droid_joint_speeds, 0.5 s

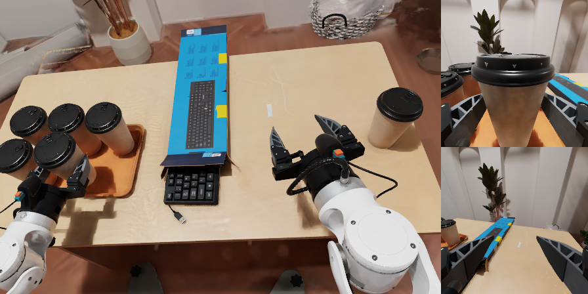R joints -115 -47 104 -121 44 19 7, 470 -263 224, 92 32 -21, 33 -95 0, 82. L joints 111 -55 -76 -112 -30 -2 23, 463 247 119, 99 0 -14, 0 -100 1, 75. Camera 138 -210 703, 51 15 -84, 7 -99 -13

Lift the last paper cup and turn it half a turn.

[-0.04, -0.19, -0.04, 0.23, -0.16, -0.27, -0.17, 0.00, -0.07, 0.01, -0.03, 0.25, -0.05, -0.14, -0.13, 0.22]
